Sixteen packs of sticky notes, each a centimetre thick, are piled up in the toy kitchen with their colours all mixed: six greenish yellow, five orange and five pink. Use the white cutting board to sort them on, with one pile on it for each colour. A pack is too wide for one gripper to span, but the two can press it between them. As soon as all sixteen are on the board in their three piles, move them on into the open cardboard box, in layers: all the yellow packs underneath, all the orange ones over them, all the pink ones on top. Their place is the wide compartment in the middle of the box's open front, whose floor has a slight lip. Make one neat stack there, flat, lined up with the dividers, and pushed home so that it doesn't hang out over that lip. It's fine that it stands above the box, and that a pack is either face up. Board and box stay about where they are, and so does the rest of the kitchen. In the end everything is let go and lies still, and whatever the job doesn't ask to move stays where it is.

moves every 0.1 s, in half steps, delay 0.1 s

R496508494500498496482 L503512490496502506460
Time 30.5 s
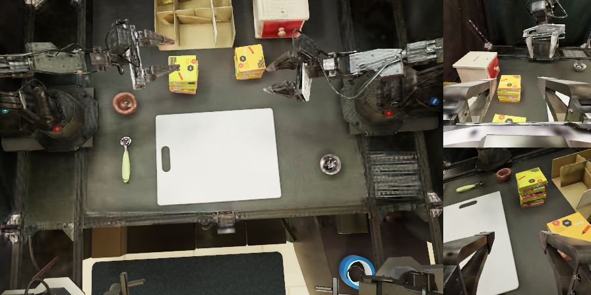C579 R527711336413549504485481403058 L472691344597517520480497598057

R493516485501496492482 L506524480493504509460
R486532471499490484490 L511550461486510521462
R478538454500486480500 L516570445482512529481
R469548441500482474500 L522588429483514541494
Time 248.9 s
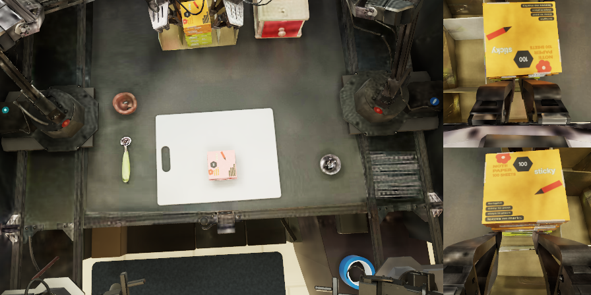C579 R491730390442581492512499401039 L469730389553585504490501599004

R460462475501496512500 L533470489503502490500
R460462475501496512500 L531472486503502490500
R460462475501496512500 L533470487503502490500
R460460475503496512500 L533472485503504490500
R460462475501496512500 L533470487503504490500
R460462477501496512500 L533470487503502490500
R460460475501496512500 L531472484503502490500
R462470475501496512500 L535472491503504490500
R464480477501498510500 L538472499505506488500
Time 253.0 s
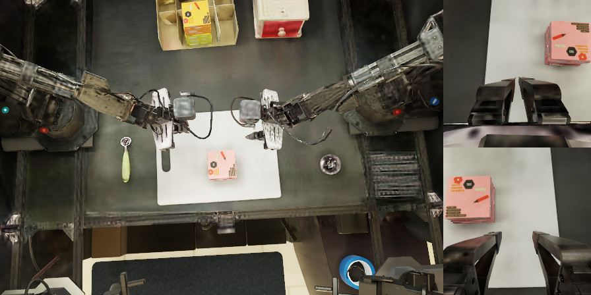C579 R517729300444582497503498400039 L477729301556583504488503599004

R515560411504494502500 L522550405504508494500
R506552420502494504500 L521550417504508494500
R501548440 L517542435502508494500
R500544452 L514536449502506496500
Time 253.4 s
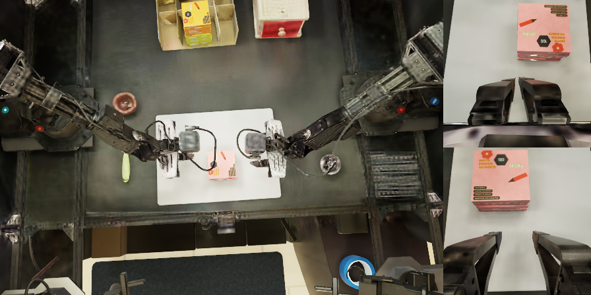C579 R520740287443582498504500400039 L479740287556583505489501599004

R497532466 L513524463502504496500
R494522475502498502500 L510516473502504496500
R489510485 L512504481500504496500
R487502489 L513496485500504494500
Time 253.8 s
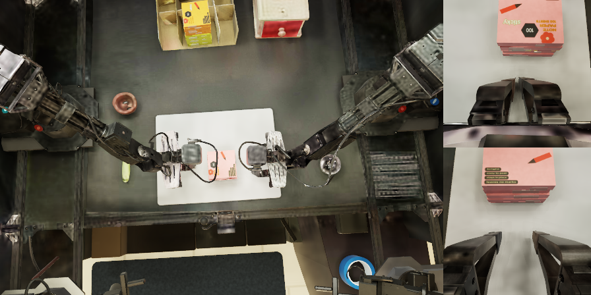C579 R521746283443582498505501400039 L480746284556583506490500600004

R469498489 L531490488498502494500
R451498490 L547488492498502494500
R446498494 L551490494
R450500498496504504500 L546492502
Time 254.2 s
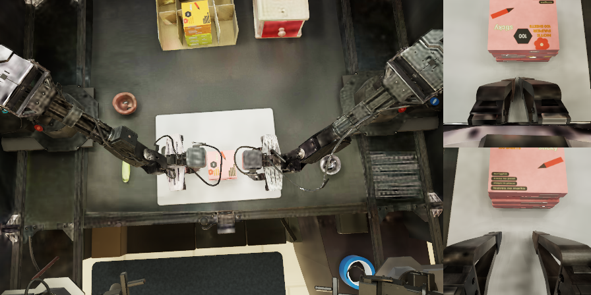C579 R516748281444583498507502400039 L485747283557582505491500600004

R462500501 L532496501500500498500
R470500500498502502500 L518502501
R480502502 L512500501
R486502505 L506500502
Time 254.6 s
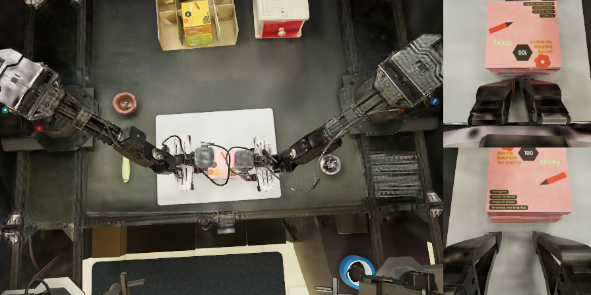C579 R513748281443582497506501400039 L488748283557582505492500600004

R490502505 L504498502
R490500505 L504498504
R490500505 L502498502
R491502507
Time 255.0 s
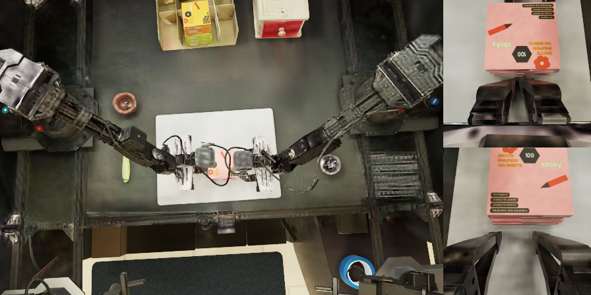C579 R512748281443582497506501400039 L489748283557582504492500600004

R491500507
R489500507 L502498502
R492500505 L502498504
R491500507
R501496512 L492492505
R511490515 L479488508
R505472510 L486474505
R496458504498502504500 L496456500
R510458505498504504500 L482458499
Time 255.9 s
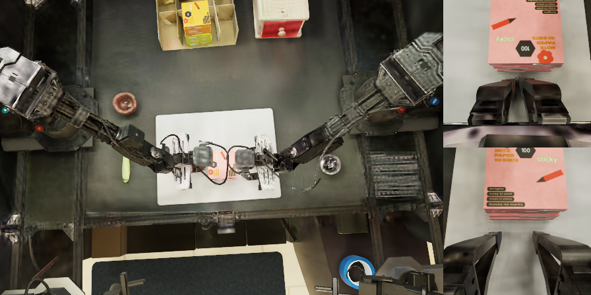C579 R514747282444583498506501400039 L486747284555583506492499600004

R529468508 L466460497498498496500
R540490507 L458482495
R538506501500500500500 L459498491
R520516500 L475510492500504498500
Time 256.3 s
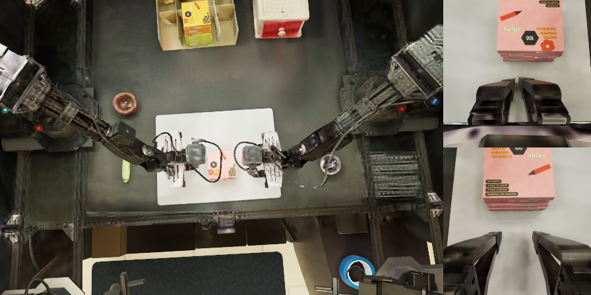C579 R519745283444583499504501400039 L480746284555583506489499599004

R506520498500498500500 L488514495502506500500
R476510494 L523504494500504498500
R452502492500500502500 L547496494
R443496491 L552492498
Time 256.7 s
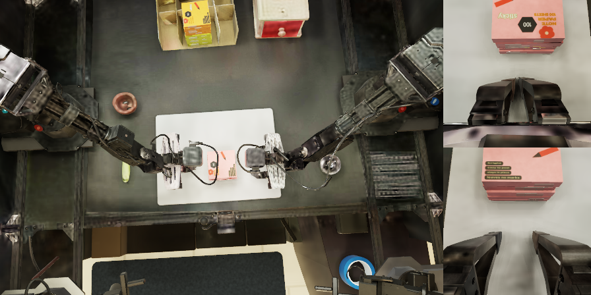C579 R520748283444583498506502400039 L481748283555583505492499600004

R446498496496504504500 L544498501
R460500499 L530498500
R472502504 L522500502
R482500505 L514498503
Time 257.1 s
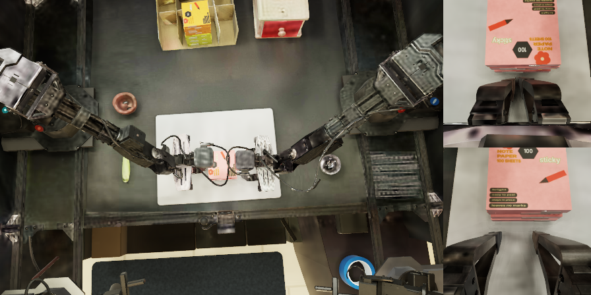C579 R513748281443582497506500400039 L488748283556583505492500600004

R486502505 L508498505
R489502507 L504500504
R489500507 L502498504
R489500507 L504496504
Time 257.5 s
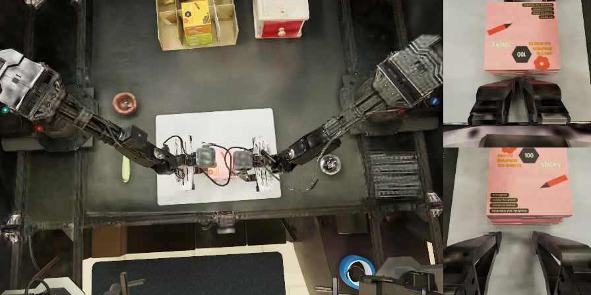C579 R512748281443582497506500400039 L489748282556583504492500600004

R491500507 L502500506
R491500507 L504498504
R491500509 L502500506
R491500507 L502498504
R485498507 L506494506500498496500
R479496508 L509488507
R477496508500504502500 L513490509498498496500
R475492508498504504500 L515488509
R475488510498504506500 L521484514498496496500
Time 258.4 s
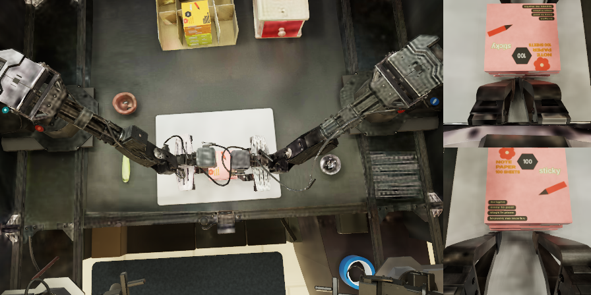C579 R510748281443582497506500400039 L489748283557582504492501600004

R471484512498506506500 L527478514498496494500
R467470511497504508500 L529466514497496492500
R463458509495504510500 L533454513497496488500
R463452511495504510500 L533446515497494488500
